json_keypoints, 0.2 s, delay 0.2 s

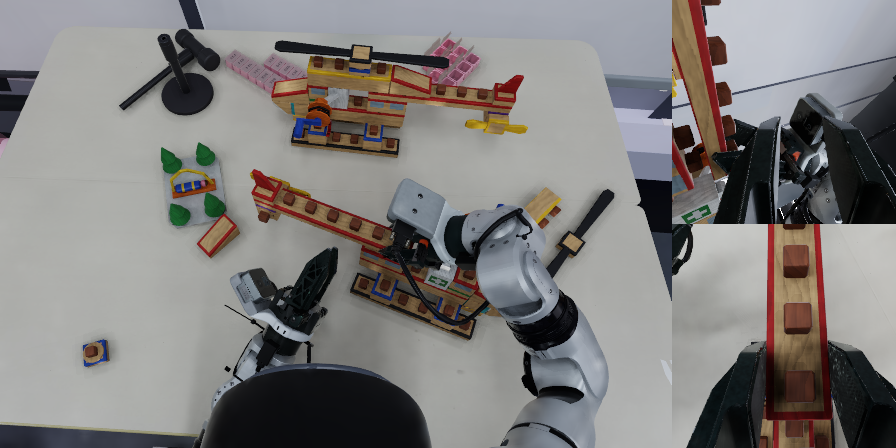R 296 -74 141, 26 64 -72, 93 -37 0, 31. L 260 7 175, 73 -47 50, -42 27 87, 24. Camera 63 -5 700, 42 1 -91, 1 -100 0
{"right": {"points": [264.9, -151.2, 227.7, 272.1, -64.4, 141.2, 319.7, -83.5, 141.3]}, "left": {"points": [172.9, 63.2, 114.7, 250.8, 12.5, 193.7, 269.1, 0.6, 156.0]}}

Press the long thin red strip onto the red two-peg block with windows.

{"right": {"points": [264.2, -151.0, 224.7, 285.6, -70.1, 138.1, 304.2, -77.6, 138.1]}, "left": {"points": [172.8, 63.2, 114.8, 250.7, 12.6, 193.9, 269.1, 0.6, 155.8]}}
